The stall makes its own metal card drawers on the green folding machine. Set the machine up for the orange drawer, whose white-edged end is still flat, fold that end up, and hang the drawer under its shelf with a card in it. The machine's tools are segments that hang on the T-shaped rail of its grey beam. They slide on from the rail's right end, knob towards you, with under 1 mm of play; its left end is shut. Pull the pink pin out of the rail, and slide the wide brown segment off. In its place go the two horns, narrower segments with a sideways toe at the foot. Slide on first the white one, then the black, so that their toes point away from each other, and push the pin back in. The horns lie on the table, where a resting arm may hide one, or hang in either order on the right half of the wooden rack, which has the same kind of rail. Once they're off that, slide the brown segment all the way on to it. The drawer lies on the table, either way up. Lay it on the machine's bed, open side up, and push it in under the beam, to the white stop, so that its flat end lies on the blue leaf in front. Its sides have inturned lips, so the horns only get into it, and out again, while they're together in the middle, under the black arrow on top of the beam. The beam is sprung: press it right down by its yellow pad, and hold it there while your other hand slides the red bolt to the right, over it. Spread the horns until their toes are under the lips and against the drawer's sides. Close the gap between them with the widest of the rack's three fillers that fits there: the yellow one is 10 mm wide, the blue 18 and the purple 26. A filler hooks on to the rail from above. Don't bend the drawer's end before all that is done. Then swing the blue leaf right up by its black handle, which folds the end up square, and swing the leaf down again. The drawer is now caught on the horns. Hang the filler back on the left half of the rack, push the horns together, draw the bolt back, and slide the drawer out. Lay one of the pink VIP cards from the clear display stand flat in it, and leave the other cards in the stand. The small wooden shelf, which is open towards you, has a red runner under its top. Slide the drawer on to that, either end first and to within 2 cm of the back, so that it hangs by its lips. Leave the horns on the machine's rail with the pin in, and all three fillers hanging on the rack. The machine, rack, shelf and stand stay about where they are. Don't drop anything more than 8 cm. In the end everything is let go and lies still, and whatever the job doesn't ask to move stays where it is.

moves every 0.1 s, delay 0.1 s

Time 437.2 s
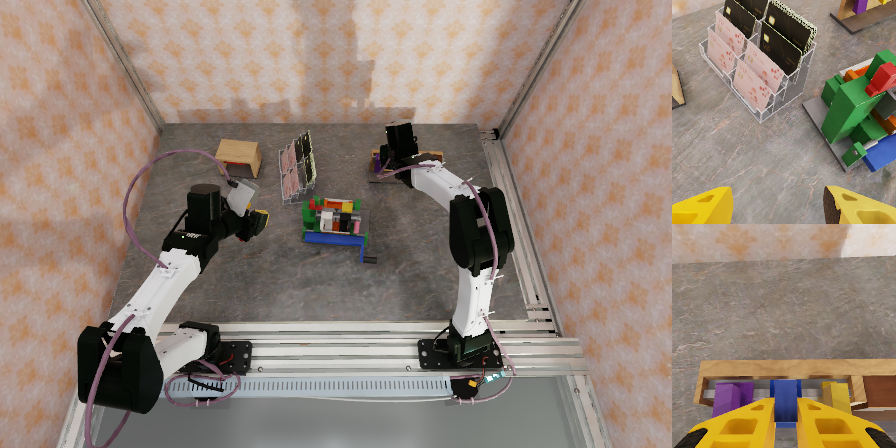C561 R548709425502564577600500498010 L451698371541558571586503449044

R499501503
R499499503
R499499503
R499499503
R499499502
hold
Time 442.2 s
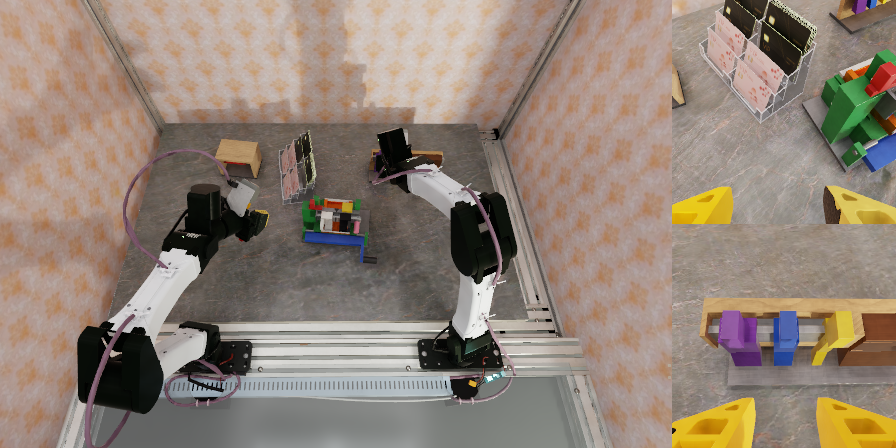C561 R542707411506573568600495496037 L451698371541558571586503449044

R468459429487508501518
R469466427487508501513
R469478428486509501519
R469486428486509501513
R467492431487509503518
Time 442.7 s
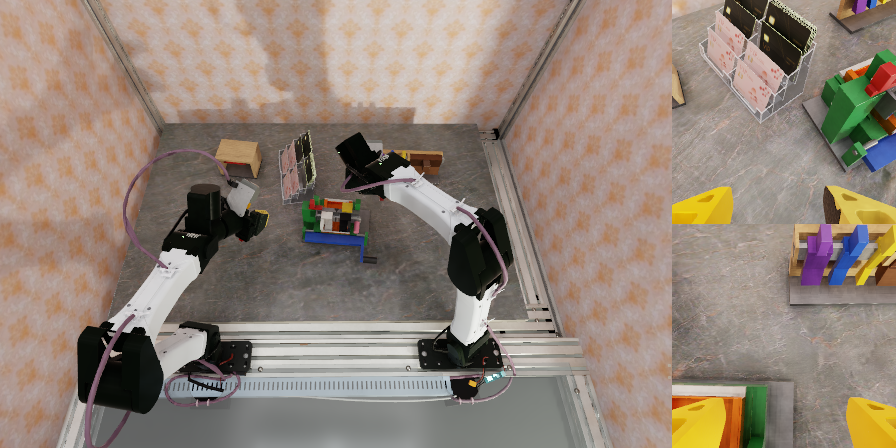C561 R522698387506582557600496495067 L451698371541558571586503449044

R466499435488508503512
R469510443488507503514
R470519451488505503508
R475525468491504504507
R478526482493503505500
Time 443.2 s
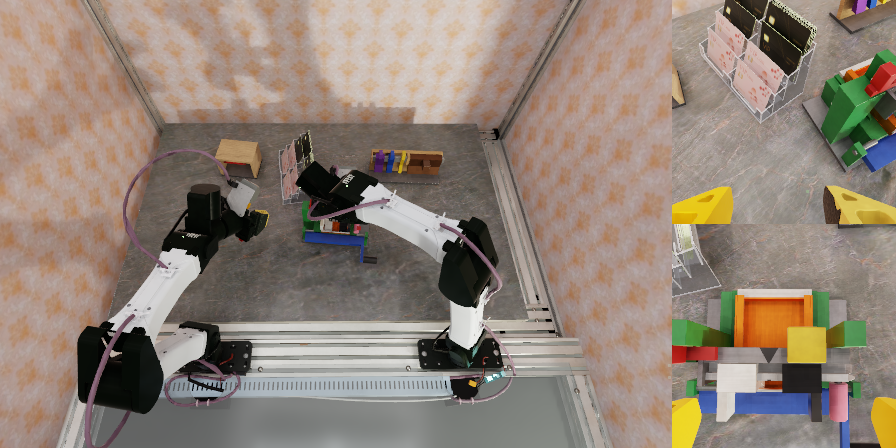C561 R505701368501587549600502493087 L451698371541558571586503449044

R493524494495503501500
R502523502496502499500
R504516501497501498500
R502510499
R502505499
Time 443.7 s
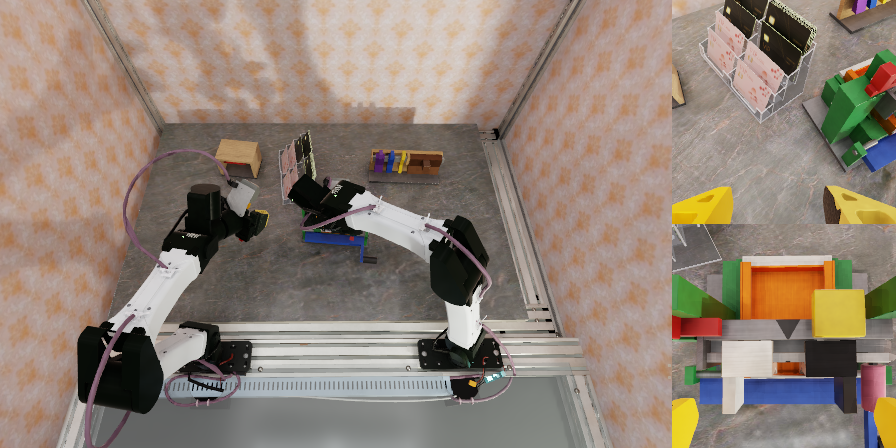C561 R504707367502588547600502492089 L451698371541558571586503449044

R502504499
R503505498497501499500
R503505498497501499500
R503504498
R503503498
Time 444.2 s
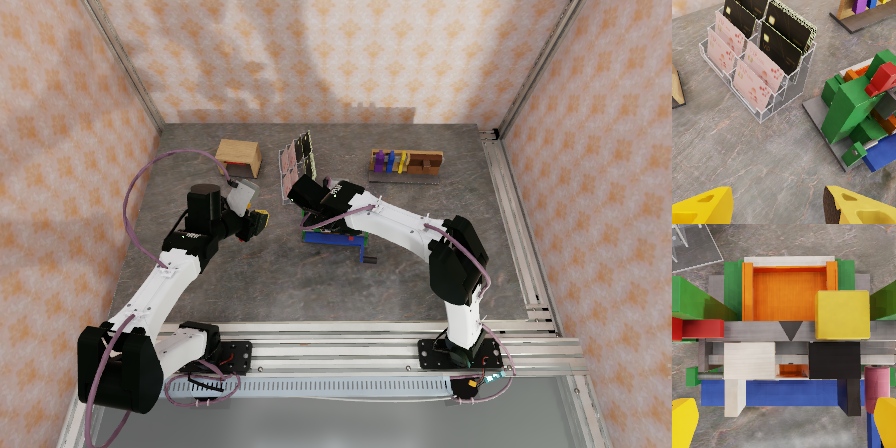C561 R504708367502588547600502492089 L451698371541558571586503449044

R503502498
R502501498
R502500498
R502500499
R502500499
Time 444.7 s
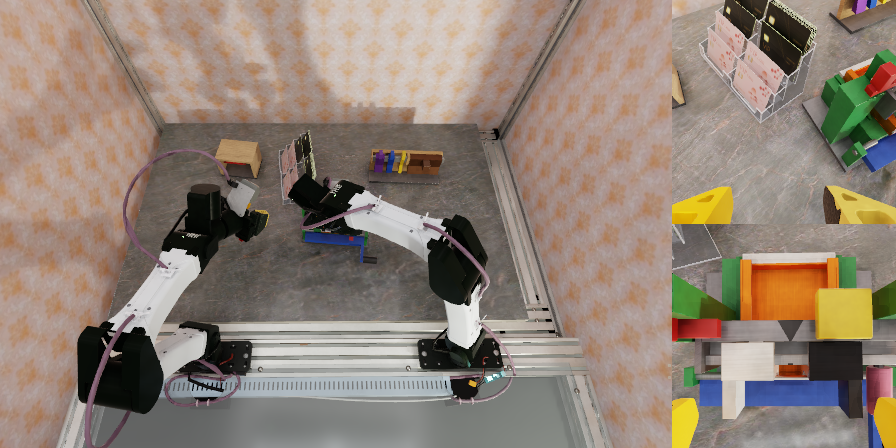C561 R504708367502589546600502492089 L451698371541558571586503449044

R502500499
hold
hold
hold
hold
hold
